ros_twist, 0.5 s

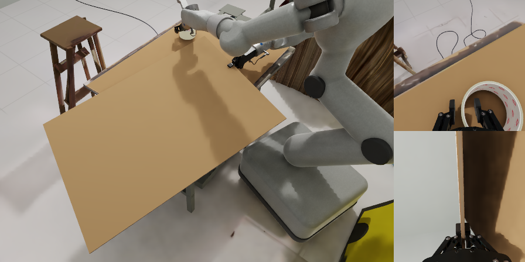R 279 302 83, -6 98 -17, 6 -16 -99, 5. L 702 309 42, 71 -12 -69, -16 -99 0, 31. Camera -532 996 913, 54 -34 -77, -54 -84 0

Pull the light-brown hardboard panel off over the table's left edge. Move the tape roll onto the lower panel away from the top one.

right_twist: {linear: {x: 0.000, y: 0.001, z: 0.001}, angular: {x: 0.01, y: 0.00, z: 0.00}}
right_gripper: {position: 0.001}
left_twist: {linear: {x: -0.001, y: -0.002, z: 0.060}, angular: {x: 0.00, y: 0.00, z: 0.00}}
left_gripper: {position: 0.032}
